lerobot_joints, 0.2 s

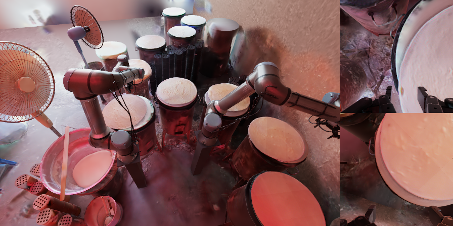R joints -30 -62 72 -100 -90 -40, -229 -964 962, 0 0 -100, 99 17 0, 87. L joints 68 -78 106 -118 -90 -89, 543 229 884, -1 0 -100, -92 39 1, 44. Camera -548 115 1823, 62 -14 -77, -22 -98 0
{"right_j1.pos": -29.8, "right_j2.pos": -61.8, "right_j3.pos": 71.9, "right_j4.pos": -99.9, "right_j5.pos": -90.4, "right_j6.pos": -39.7, "right_grip.pos": 99, "left_j1.pos": 68.4, "left_j2.pos": -78.3, "left_j3.pos": 106.3, "left_j4.pos": -118.1, "left_j5.pos": -90.3, "left_j6.pos": -88.7, "left_grip.pos": 50}

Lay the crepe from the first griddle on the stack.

{"right_j1.pos": -29.8, "right_j2.pos": -61.8, "right_j3.pos": 71.9, "right_j4.pos": -99.9, "right_j5.pos": -90.4, "right_j6.pos": -39.7, "right_grip.pos": 100, "left_j1.pos": 68.5, "left_j2.pos": -77.1, "left_j3.pos": 107.7, "left_j4.pos": -120.6, "left_j5.pos": -89.9, "left_j6.pos": -88.6, "left_grip.pos": 95}
